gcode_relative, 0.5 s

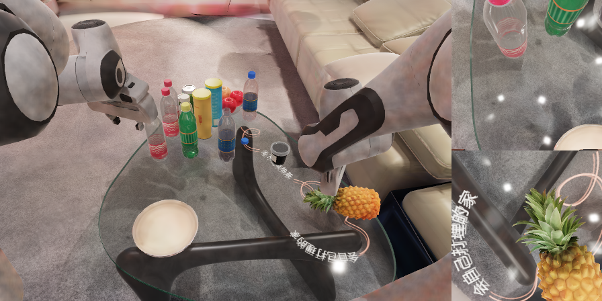R 415 -324 187, -7 -20 -98, 84 -54 5, 78. L 586 240 276, 11 -4 -99, -41 -91 -1, 64. Camera -93 9 760, 75 -5 -66, -7 -100 0

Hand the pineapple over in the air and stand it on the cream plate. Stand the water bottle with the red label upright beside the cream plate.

T1 G91 G1 X15.8 Y-14.6 Z-25.7 A-1.6 B2.1 C9.9 S78.0
T2 G91 G1 X48.2 Y-1.4 Z-9.4 A-0.4 B-1.3 C-4.1 S64.1
